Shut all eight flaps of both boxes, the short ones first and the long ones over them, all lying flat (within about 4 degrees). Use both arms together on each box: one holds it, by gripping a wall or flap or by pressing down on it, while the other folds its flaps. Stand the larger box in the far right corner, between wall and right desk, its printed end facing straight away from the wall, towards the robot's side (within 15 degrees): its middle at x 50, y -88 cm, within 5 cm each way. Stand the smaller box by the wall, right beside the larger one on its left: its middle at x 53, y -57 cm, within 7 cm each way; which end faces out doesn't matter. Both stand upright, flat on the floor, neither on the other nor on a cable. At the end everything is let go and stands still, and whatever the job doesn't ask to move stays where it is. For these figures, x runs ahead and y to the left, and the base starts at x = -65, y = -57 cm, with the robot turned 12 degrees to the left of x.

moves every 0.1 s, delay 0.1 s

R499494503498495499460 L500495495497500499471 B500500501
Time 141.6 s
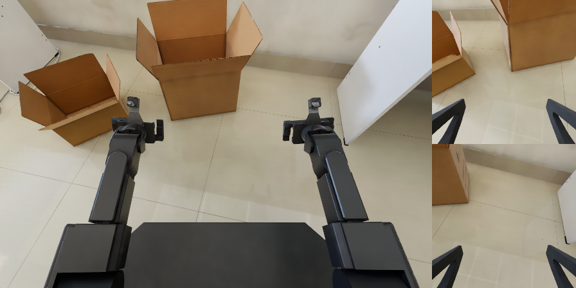C560 R568632349507556582599487500099e577605233 L435630348491555583599512502099e430606231

R498489505496489499460 L501490491494501498471
R503477511494483497460 L500478484492500496482
R505466517494479496460 L498472478489499495500
R503460521496477495460 L496466475489500495500
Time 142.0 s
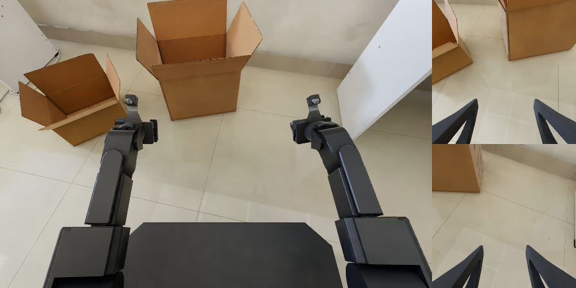C560 R566631349492565575597489520042e583602236 L436628342493567574600508502068e429606230

R502464518495477495466 L496463475489500495500
R502471516492477496485 L494463474488499495500
R504477516490478496500 L496465475488500495500
R507480516490479495500 L495464477489500495500
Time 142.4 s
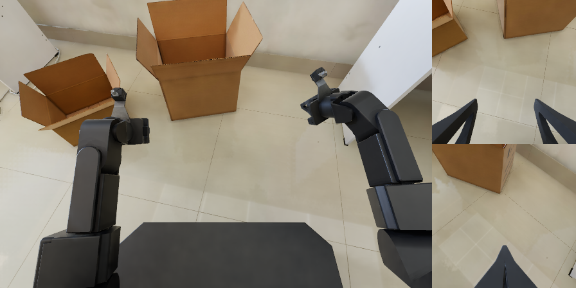C560 R564615355467574559581490557000e598591252 L436618328500585553600498503069e423603230

R506480515490479496500 L494462478489499495500
R506481514489479496500 L495462480490499496500e371426535
R508482515489480496500 L489467476488506505500e366402544
R508486514491485497500 L495475479489506503500
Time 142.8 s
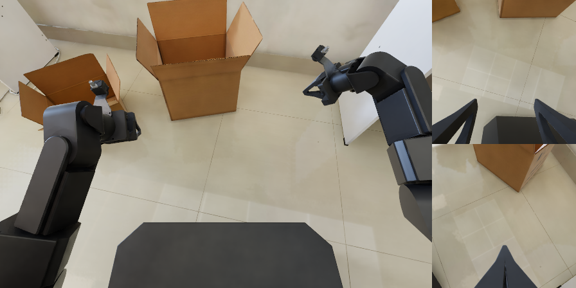C560 R563606359455580539560495580000e604579267 L435608320509592539599487510069e403593235

R508492511492490497500 L497480486495505503500
R507500504495495498500 L508493492497503498500e488481510
R506505502497500499500 L503497496499503501500e491486507
R504504500 L497495502
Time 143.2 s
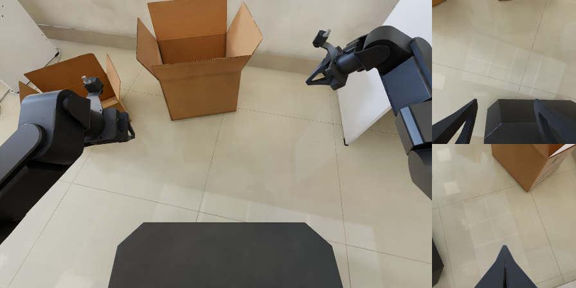C560 R573605363452584527548499588000e613572279 L443606315509595531599488507069e393578245

R504504499 L500497501
R503503499 L501498500
R503504499 L501498500
R503503500 L500498500
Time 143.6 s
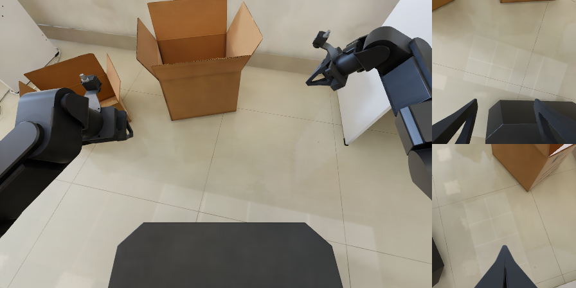C560 R573605363453584526548500588000e613572279 L443605316508595531599489507069e392576245

R503502500
hold
hold
hold
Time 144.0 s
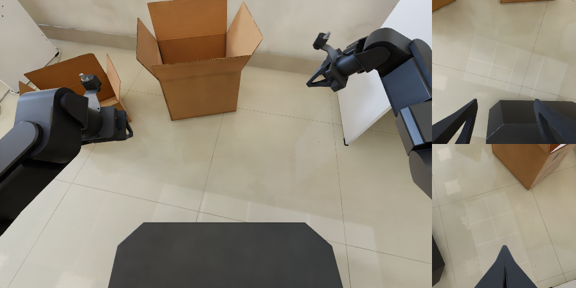C560 R574606363453585526548500587000e613572279 L443605316508595532599489507069e391576246

hold
B505500501
B510499502
B514499502
B518498503
B520498503
B521497503
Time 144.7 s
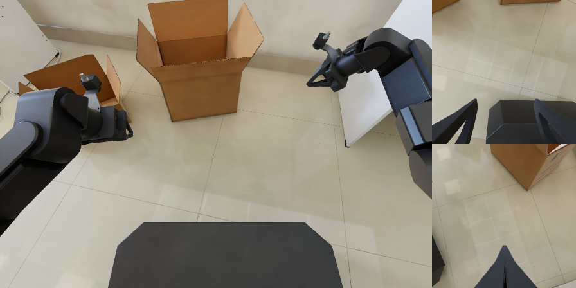C560 R572606365453585526548500587000e612572281 L441605318508595532599489507069e390576248

B521497503
B521497503
B521497503
B521497503
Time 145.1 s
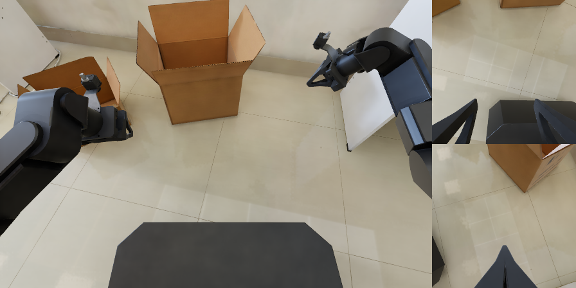C561 R571608359453585526549500587000e610574274 L440607313509595531599489506069e387578243

B521497503
B520497503
B520497503
B520497503
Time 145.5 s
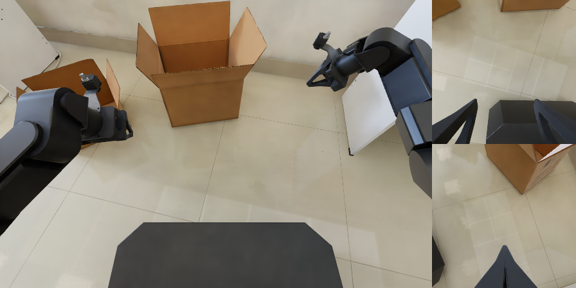C560 R568606363453585526549500587000e608572279 L437605316508595532599489506069e385576246

B520498504
B521498504
B521498503
B521497503
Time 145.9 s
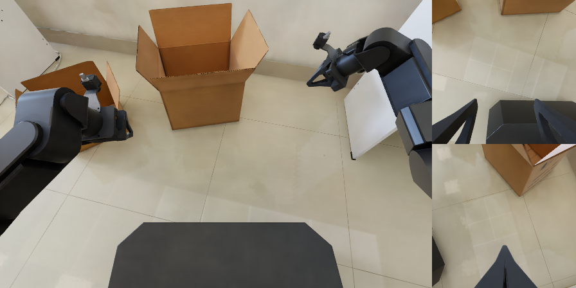C560 R573605360453585526550500587000e612571276 L442604315509595531599489506069e389575245

B521497503
B521497503
B520497503
B520497503
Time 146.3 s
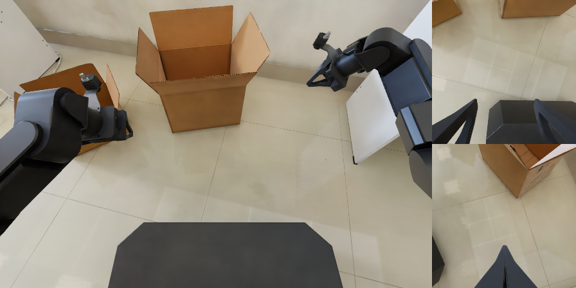C560 R570603361453585526548500587000e610570277 L439602314508595532599489507069e387573244

B520497503
B520497503
B521497504
B521497504
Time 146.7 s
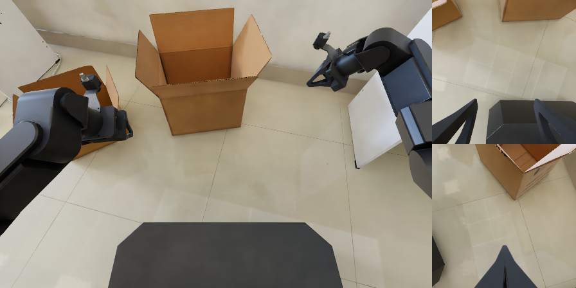C560 R571604364453585526549500587000e610571280 L439603318508595532599489506069e387574248

B521497503
B521497503
B521497503
B520497503
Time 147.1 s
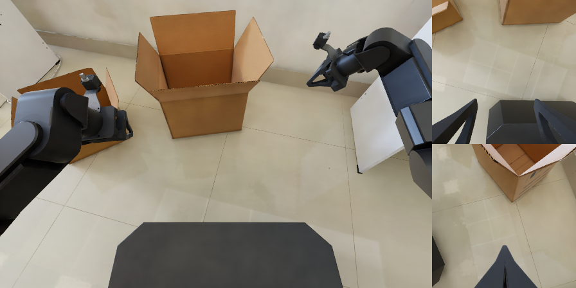C560 R568607366453585526549500587000e607573282 L437605320508595532599489506069e385576250

B520497503
B520497503
B521497503
B521497503
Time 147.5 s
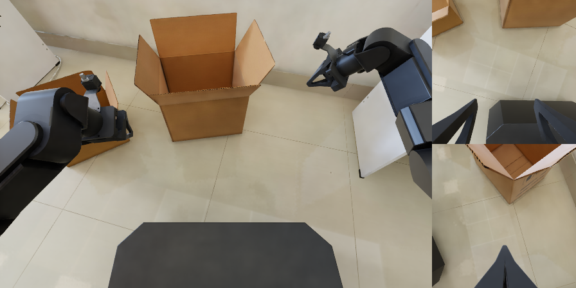C560 R567604365453585526549500587000e607570281 L436603318508595532599489506069e384574248

B521497503
B521497504
B521497504
B520497503
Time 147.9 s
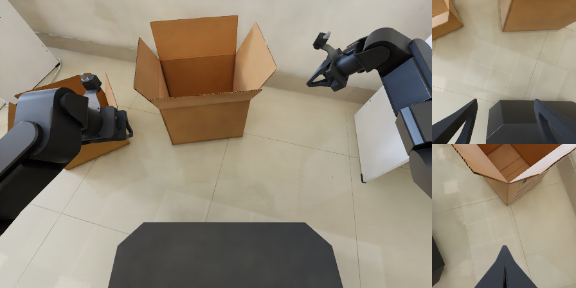C560 R571601364453585526549500587000e611568280 L440600318508595532599489506069e388571248

B520497503
B520497503
B520497503
B521497503
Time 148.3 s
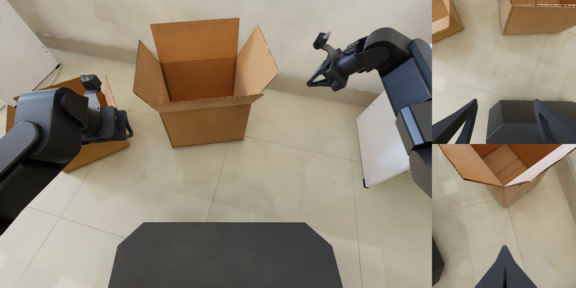C560 R570604364453585526549500587000e610570280 L439603317508595532599489507069e387574247

B521497503
B521497503
B521497503
B521497503
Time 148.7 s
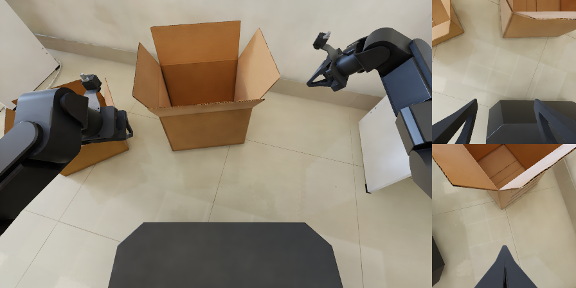C560 R572608361453585525548500588000e613574278 L442607313508595532599489508069e391578242

B521497503
B520497504
B520497504
B520497503
